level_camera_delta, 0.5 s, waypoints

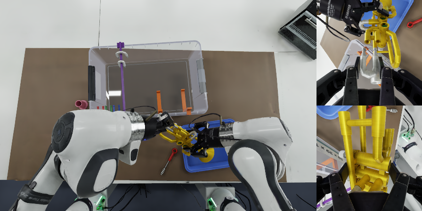R 129 658 -66, -66 74 -15, -24 -39 -89, 76. L 38 538 -4, 60 80 3, -67 51 -54, 35. Camera 891, 1 99 13, 100 -1 0

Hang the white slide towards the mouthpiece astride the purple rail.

R506499495501501499460 L495496497500502500465
